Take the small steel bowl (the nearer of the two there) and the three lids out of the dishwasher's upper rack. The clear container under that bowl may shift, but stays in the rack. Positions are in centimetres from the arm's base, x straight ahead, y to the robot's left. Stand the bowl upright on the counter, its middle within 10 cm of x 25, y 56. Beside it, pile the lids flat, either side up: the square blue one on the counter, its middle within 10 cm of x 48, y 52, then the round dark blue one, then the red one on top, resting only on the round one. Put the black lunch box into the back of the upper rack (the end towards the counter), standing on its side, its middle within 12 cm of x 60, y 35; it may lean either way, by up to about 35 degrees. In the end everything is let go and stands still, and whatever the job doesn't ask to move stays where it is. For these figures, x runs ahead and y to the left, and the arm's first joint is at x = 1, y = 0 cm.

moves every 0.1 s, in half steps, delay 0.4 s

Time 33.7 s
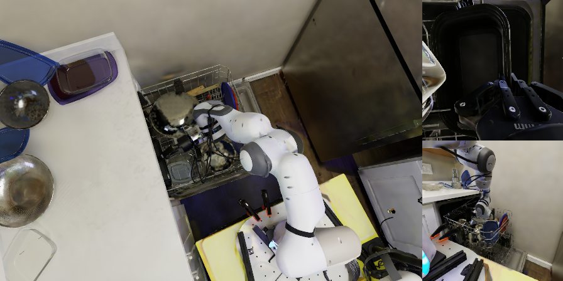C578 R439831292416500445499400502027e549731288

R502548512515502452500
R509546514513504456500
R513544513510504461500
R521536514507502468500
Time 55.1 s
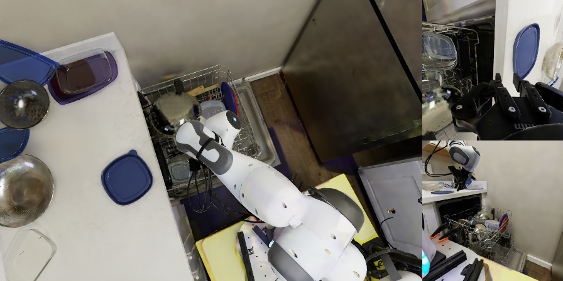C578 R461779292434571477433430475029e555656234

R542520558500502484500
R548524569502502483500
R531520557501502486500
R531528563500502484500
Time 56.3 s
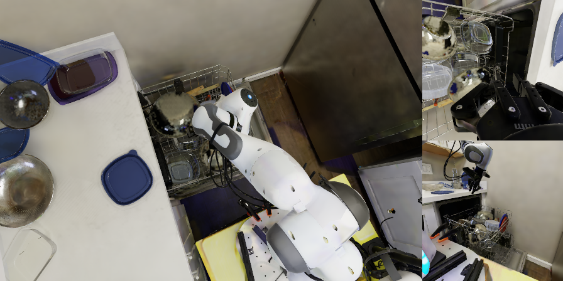C578 R483786314448584485421446471029e555658240

R530540571499500483500
R539542582499500480500
R528536565497500484500
R530538568497500484500
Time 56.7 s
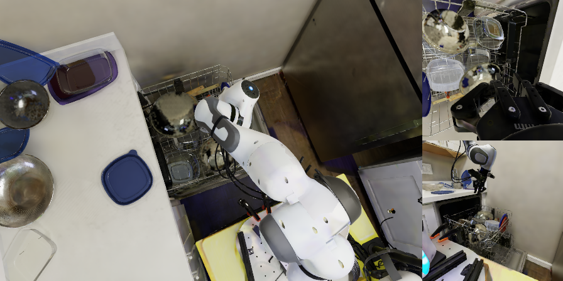C578 R490790324454588487417453470029e552661244

R533540572499500483500
R540544581499500480500
R528536565499500483500
R530538568499500483500
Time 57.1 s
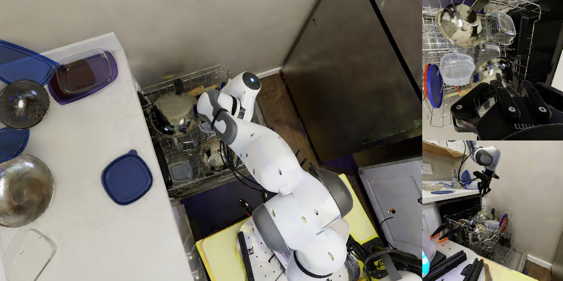C578 R496793332459591488415458469029e549664248

R533540572499500483500
R540542581499500480500
R530536566499500483500
R533538569499500483500
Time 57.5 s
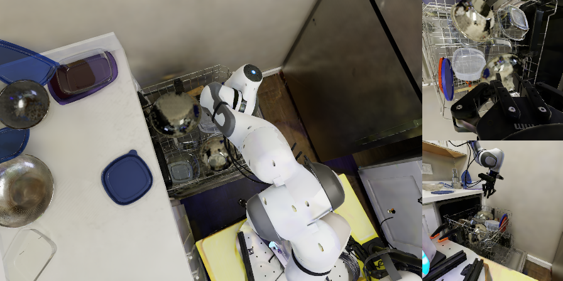C578 R502797340465593491412464469029e547668252

R533540572499500480500
R540544581501500479500
R528538565499502483500
R532542567499502483500
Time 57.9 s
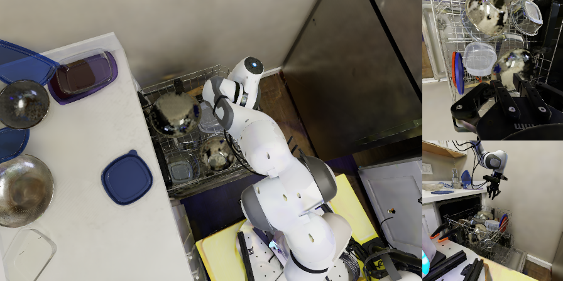C578 R509800349471595493410470468029e545672257

R534544570498500481500
R540548581499500480500
R529540564499500483500
R528550565499500483500
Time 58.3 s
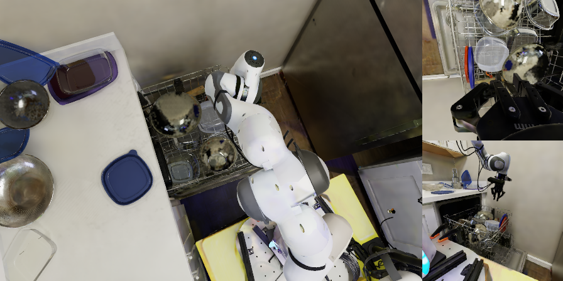C578 R516805359478597495408478468029e543678262

R528560565500500482500
R529564567500500482500
R521558558499500483500
R510562544499500486500
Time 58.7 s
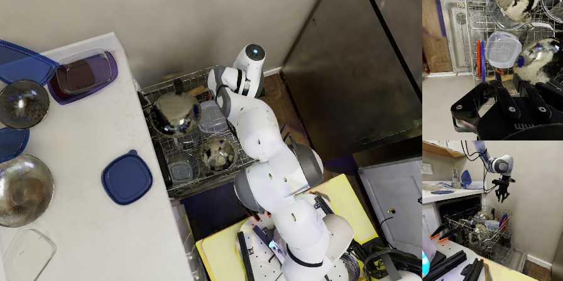C578 R522808366483599497407483468029e542683267

R498562530497498490500
R491560520498498491500
R488556517498500494500
R487550516
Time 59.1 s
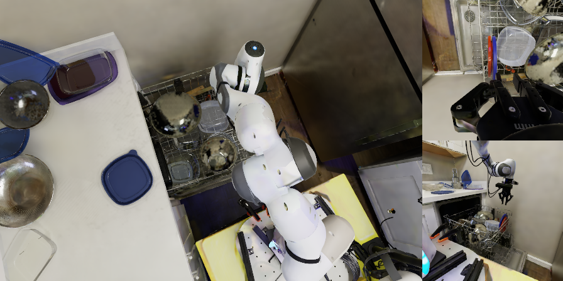C578 R526815373489599498406489468029e541690271

R487542519
R487538519
R487538519
R485538520
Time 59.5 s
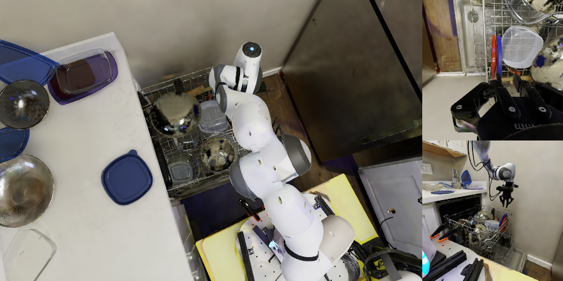C578 R527821373491600497406490468029e540694274

R485538520
R485534520
R487528519
R485524517
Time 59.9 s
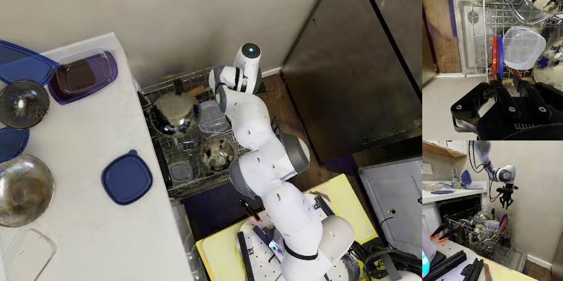C578 R527824374491600496406490468029e539696275

R485520517
R484520515
R484520515
R486520514
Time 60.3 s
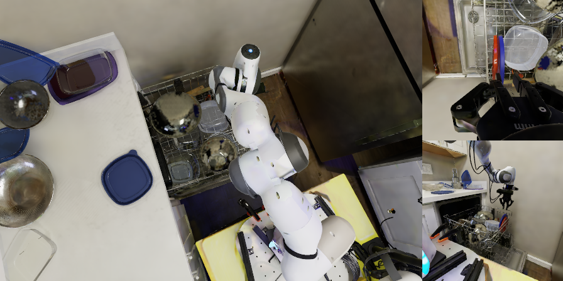C578 R527826374492600496406491467029e539698276

R490516510
R495510507
R498502504
R501496502
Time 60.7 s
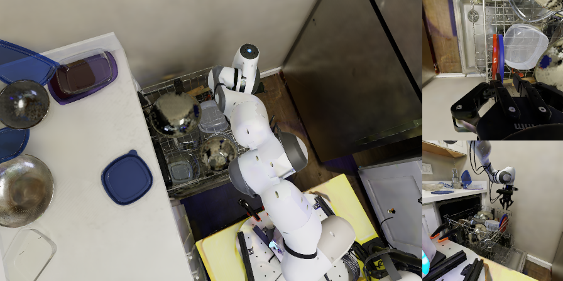C578 R526827375492600497406491468029e539699276

R503492500
R503494497
R502494496
R501496494
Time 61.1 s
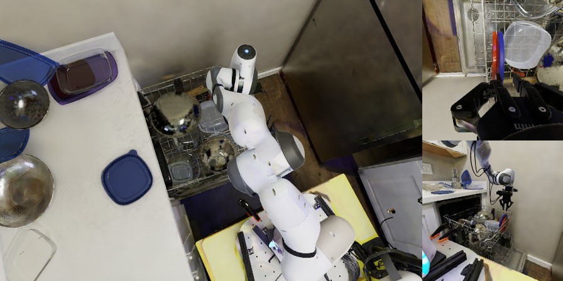C578 R525829376492600497406492468029e538702277

R501496494
R501496494
R501496494
R501496494
